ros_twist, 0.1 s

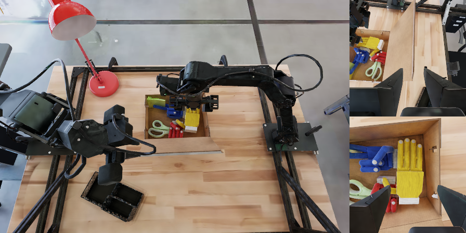R 84 -81 134, 8 -10 -99, -9 -99 9, 68. L -118 104 318, -1 -65 -76, -100 -6 6, 28. Camera -253 8 834, 40 -2 -92, -2 -100 1

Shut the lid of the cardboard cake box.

right_twist: {linear: {x: 0.000, y: 0.000, z: 0.000}, angular: {x: 0.00, y: 0.00, z: 0.00}}
right_gripper: {position: 0.068}
left_twist: {linear: {x: -0.012, y: -0.003, z: -0.002}, angular: {x: 0.06, y: -0.10, z: -0.08}}
left_gripper: {position: 0.028}
